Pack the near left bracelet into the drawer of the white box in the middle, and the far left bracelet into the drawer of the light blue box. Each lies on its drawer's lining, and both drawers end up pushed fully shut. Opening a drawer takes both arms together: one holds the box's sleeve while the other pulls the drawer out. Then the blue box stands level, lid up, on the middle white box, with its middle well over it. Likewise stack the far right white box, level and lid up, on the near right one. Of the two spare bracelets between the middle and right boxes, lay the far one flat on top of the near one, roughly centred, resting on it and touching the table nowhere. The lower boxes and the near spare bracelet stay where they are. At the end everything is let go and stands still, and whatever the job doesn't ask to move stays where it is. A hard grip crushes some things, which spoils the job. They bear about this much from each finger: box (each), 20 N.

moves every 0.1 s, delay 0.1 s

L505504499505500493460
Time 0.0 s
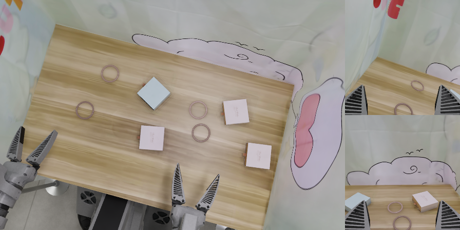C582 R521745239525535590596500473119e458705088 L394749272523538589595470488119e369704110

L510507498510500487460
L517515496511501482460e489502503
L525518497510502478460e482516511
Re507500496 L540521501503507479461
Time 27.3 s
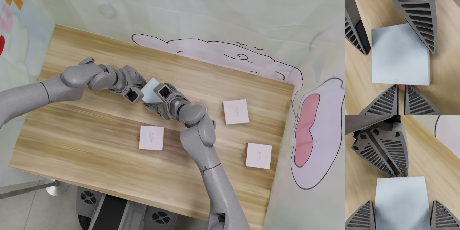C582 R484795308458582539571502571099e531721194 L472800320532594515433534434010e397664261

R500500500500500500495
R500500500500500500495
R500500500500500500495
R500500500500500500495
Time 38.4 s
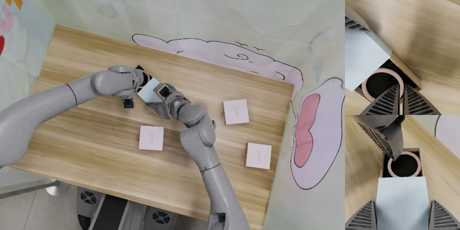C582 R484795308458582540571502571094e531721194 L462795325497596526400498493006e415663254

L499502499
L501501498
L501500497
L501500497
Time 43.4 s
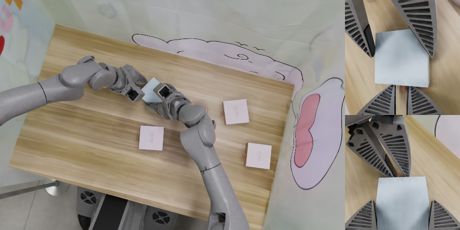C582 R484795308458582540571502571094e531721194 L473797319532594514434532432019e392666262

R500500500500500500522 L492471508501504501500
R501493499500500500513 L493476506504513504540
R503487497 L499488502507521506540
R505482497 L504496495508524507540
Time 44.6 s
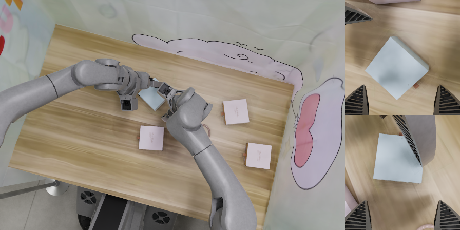C582 R504791295488598513562497578115e533703208 L479789315525596515403523512115e404660259

R539485497490491480500 L506501495508524507500
R542486500491488481500 L506501496508524507500
R545489499492485481500e491468518 L506501496508524507500
R549491501493482484500e501471509 L505501496507522506500
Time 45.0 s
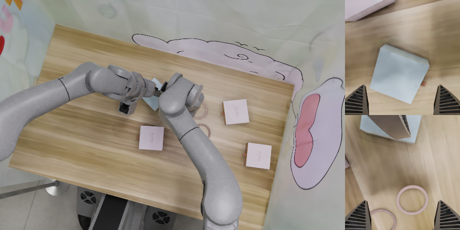C582 R522790290517599496549495587115e529692217 L483789313522596517412512547115e412659256

R552489507495479486500 L505500497507520506500
R553494506496477490500 L503500500505514505500
R554499503496476493500 L502500500504510503500
R552500503497477495500 L498501503503505502500e499501501
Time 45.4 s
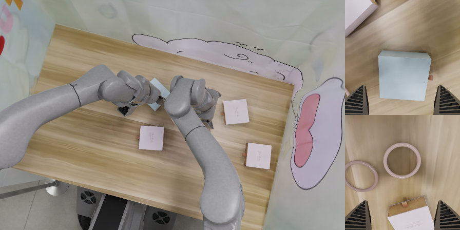C582 R544789289536593496520496598115e533684217 L486790310521596519426503568115e417657253

R547500503497479496500e523481486 L497500503
R535500503498484497500e515482491 L494502504
R523495506499489498500 L494503504
R510497504500494499500 L495502504
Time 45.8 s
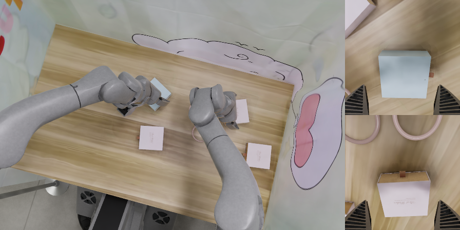C582 R562790289542591502494500600115e541679212 L486789310521596520428501570115e417657253

R503498502 L496502503
R500499502 L496501503
R500499502 L497501502
L498501501
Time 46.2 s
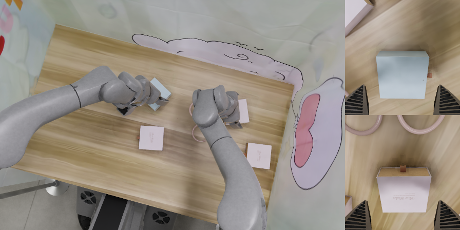C582 R564790290542591504491500600115e542678211 L485789311521596520428501570115e417657253

hold
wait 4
R505512501499500500496 L503513502500501500495
R509524502 L505526503500501500495
R504521499499499501495 L505520497499501500495
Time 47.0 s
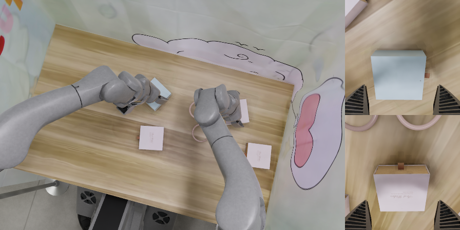C582 R566792291543590504491500600112e542679211 L485793313520596521429500570112e418659253

R497510498499499501495 L503508495499501500495
R497502500500500501495 L501501498500500500495
R498501500500501501495 L501500499500500500495
R498501500500501501495 L502499499500500500495
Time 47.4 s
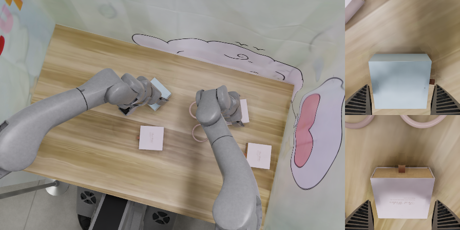C582 R566795291542591504490500599105e541682212 L486796312520596521429499571104e420663252

R498502499500500500495 L502499499499500499495
R497502499500500500495 L501500499499500499495
R499501499500500500495 L500500499500500500495
R500500500500500500495 L501500499500500500495
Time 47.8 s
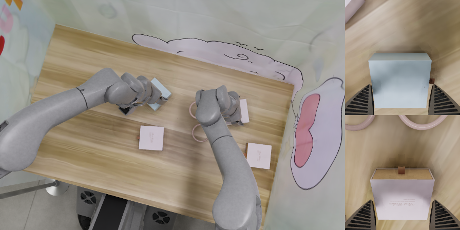C582 R566796291542591504490500600097e541682212 L486796312520596521429500570097e420663252

R500500500500500500495 L500500499500500500495
R500500500500500500495 L500500499500500500495
R500500500500500500495 L500500499500500500495
R500500500500500500495 L500500499500500500495
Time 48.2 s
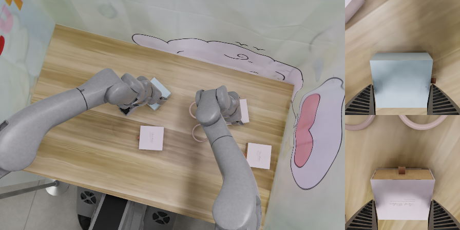C582 R566796291542591504490500600092e541682212 L486796312520596521429500570092e420663252

R500500500500500500495 L500500499499500500495
R500484500500500500508 L500485499499500500508
R501468500 L500471500
R511464485501504500500 L499465488501493500500
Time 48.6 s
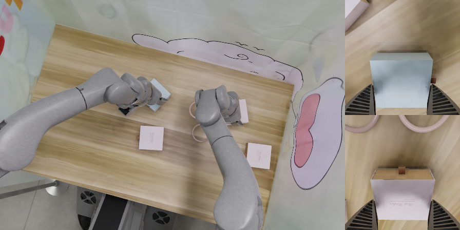C582 R565793290541591503490501599092e542680211 L486793311520596519429501571092e419661252

R520469468501508499500 L496467474501486500500
R527481454500511499500e525474473 L495480461501480500500
R528491450501511500500e523479471 L494491456501476500500
R528494450501511500500 L495497449501476499500e480502508
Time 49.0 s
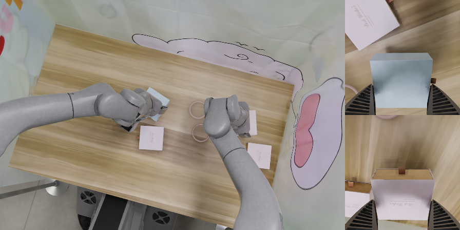C582 R572784276542591499500501600092e550671203 L484784297514596524415500553092e410651256

R528495449501512500500 L496497449501475499500e489506505
R525496452501511500500 L494502450499477500500
R524497456501510500500 L496502456500480500500
R518497468501508500500 L499501467500485499500
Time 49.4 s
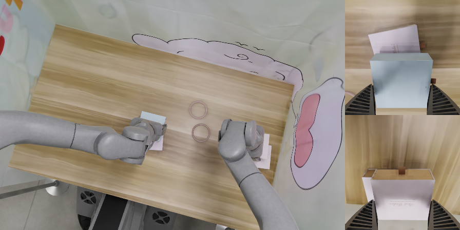C582 R581784255541591493515501599092e558667190 L482783278506596528402500522092e407651257

R514497477501506500500 L499501475500490499500e516494492
R508497489e502492494 L500500488500495500500e512491493
R504498496e500493500 L504496500
R501496504 L503497503
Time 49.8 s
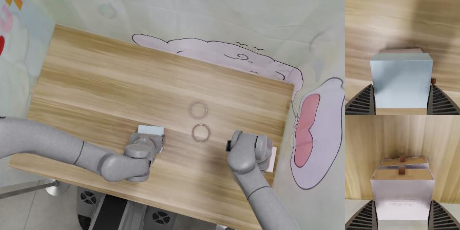C582 R586784247540591490522501598092e560666183 L481784269503596528401500510092e411651255

R501498502 L501498503
R501498501 L501498503
R501498501 L501499502
hold
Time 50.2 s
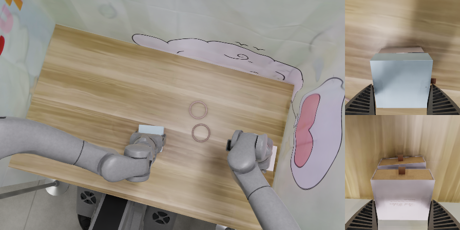C582 R586783247540591491522500598092e560665183 L481784269503596528401500510092e411651255

hold
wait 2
R501503500 L501503500
R501506500 L501505500
R500507499 L500507500
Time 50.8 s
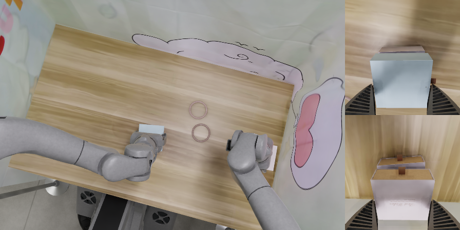C582 R586783247541591491522500598092e560665183 L482784270503596528400500510092e411651255

R500506500 L499507500e509494495
R499505501 L500507499e510492493
R499505501e498497506 L502502502
R499505500e498496507 L501503501
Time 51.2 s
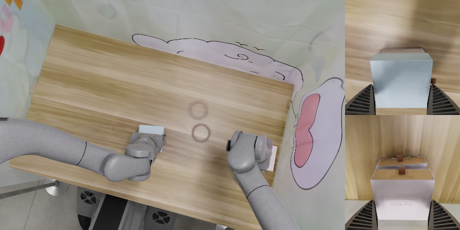C582 R586786247541591491522500598092e560666184 L482786269503596528400500510092e413650254

R500501502 L500503500
R499500502 L500502499
L499502499e504497497
L499502499e503497498
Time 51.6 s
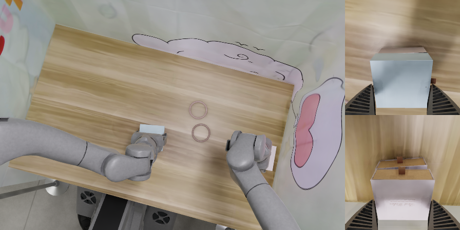C582 R586786247541591491522500598092e560665185 L482787269503596528400500510092e414649253

hold
hold
hold
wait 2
R500500500500500500524 L500501500500500500525
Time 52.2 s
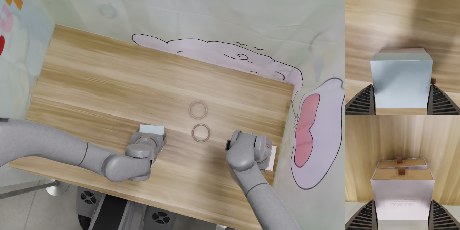C582 R586786247541591491522500598092e559665185 L482787269503596528400500510092e415649253

R500500500500500500524 L500501500500500500525
R500500500500500500515 L500501500500500500515
hold
hold
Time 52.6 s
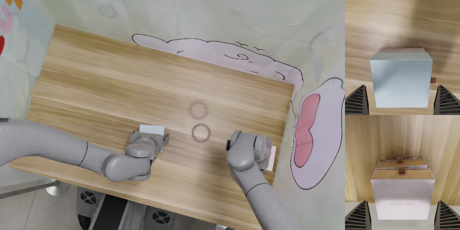C582 R586786247541591491522500598115e559664185 L482787270503596528400500510115e415648253

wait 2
R490488506499497501495 L493486499499500503500
R481476512499493503495 L486472499498500505500
R468482525499485507494 L475470506496500510500
R459494534498479509494 L465478511495500514500e502478492
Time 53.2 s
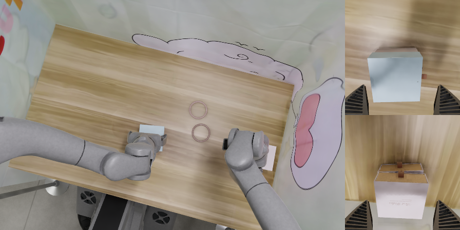C582 R581782250538592492515502599110e559662186 L477781269497597526401495509115e414645252

R454500538497476511494 L472484511496500511500e507481490
R455501537497475511494 L482486509497501508500
R455502535496475511494 L490491505499501504500
R455502536497476510494 L497497503e509489490
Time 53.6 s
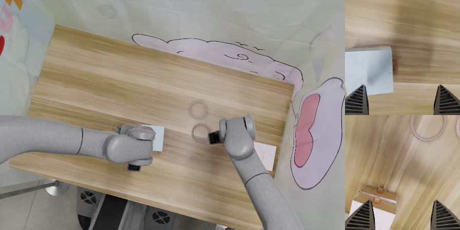C582 R563781266524597500481505598100e557661192 L467776272484597520402481510115e415639250

R454504535497476511494 Le511487488
R453505534496476511494 L503495502
R454509533496476510494 L501496501
R454514532496476510494
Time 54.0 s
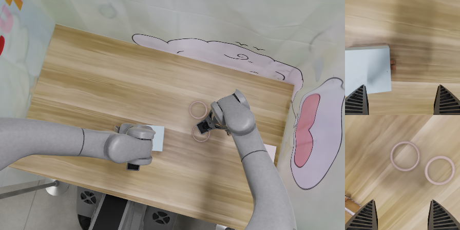C582 R545781281509600502449503586091e550665203 L467775273483596520402481510115e417636247

R468529519497484507494 Le510492490
R482543507498491504494 Le512491488
R493539500498496501494 L503497502
R496530497498499500494
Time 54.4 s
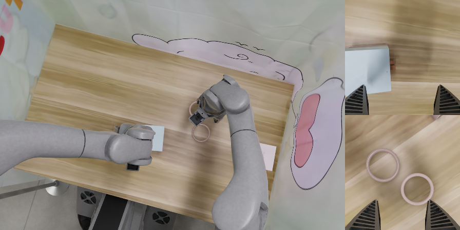C582 R535791290500600501433500575081e540676213 L467775272483596521402481511115e419634245

R499516498
R500507499
hold
hold
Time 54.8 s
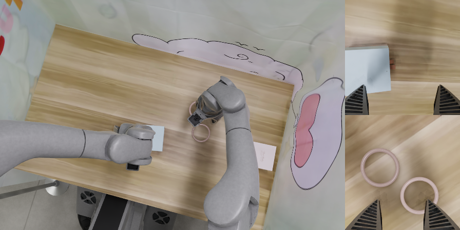C582 R534797289500600499433501574076e537681215 L466775273483596521402481510115e419634245

hold
hold
hold
R497503497500499500460
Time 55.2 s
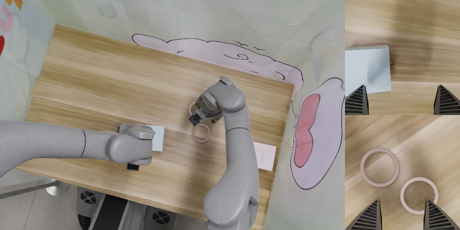C582 R534797289500600499433501574076e537681215 L466775273483596521402481510115e419633244

R496506495500500500460
R498505495501501500462
R501503497501501500486
R503503499500500500494
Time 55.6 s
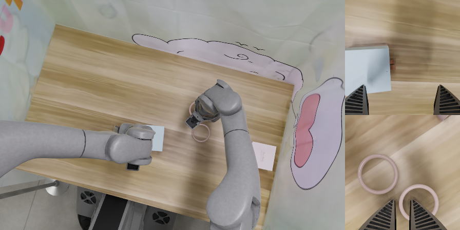C582 R532799287499600500433500574021e538681214 L466775273483596521402481510115e420633244

R504505500
R501507499
R500506499
R501505499
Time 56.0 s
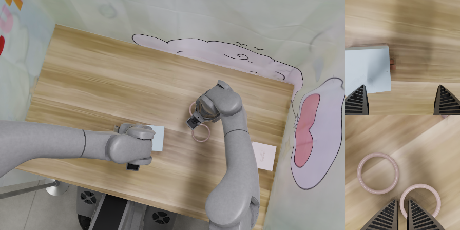C582 R532801288499600500433500574017e538682214 L466775273483596521402481510115e420633244

R501503499
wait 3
R500500499
hold
R500500500500501499495
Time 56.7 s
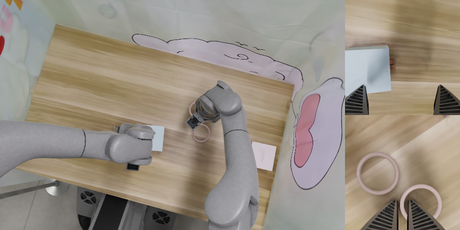C582 R532801287499600500432500574017e538682214 L466775273483596521402481510115e420633244

R500500500500501500495
R501500499500500500495
R501500499500500500495
R501500499500500500495
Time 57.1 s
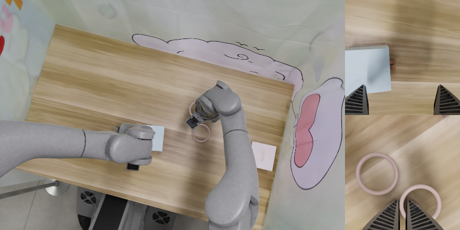C582 R532801287500600500433500574009e538682214 L466775273483596521402481510115e420633244

R502499500500500500495
R501499500500500500495
R501500500500500500495
R503492490500494500508
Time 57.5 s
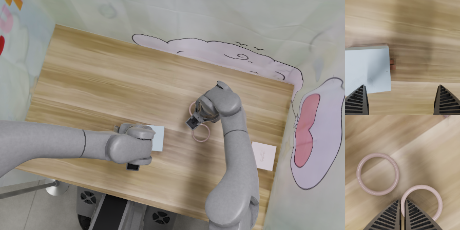C582 R532801287499600500433500574007e539681213 L466775273483596521402481510115e420633244

R504485479500487500500
R505486472500482500500
R506492469501479500500
R504496474500483501500
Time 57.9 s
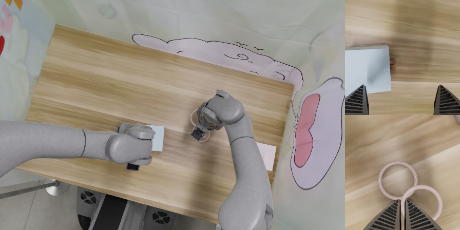C582 R535798278501600499419501559007e545675209 L466775273483596521402481510115e420633244

R502496481500488501500
R502498491500494500500
R500499496
Re502503497
